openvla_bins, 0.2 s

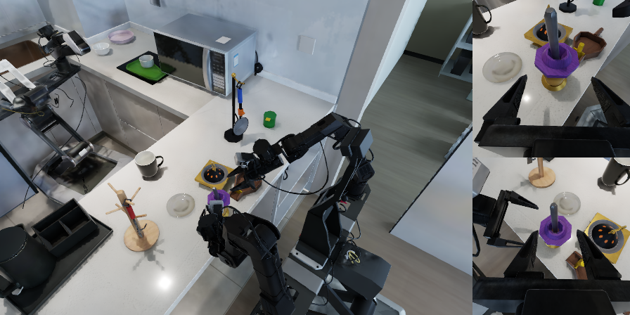R -15 90 1026, -83 46 30, -15 -72 68, 57. L -62 193 1033, -4 -43 90, 100 -4 3, 100. Camera 996, 1 -69 -73

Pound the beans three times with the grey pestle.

128 128 128 128 128 128 147 128 128 128 128 128 128 254
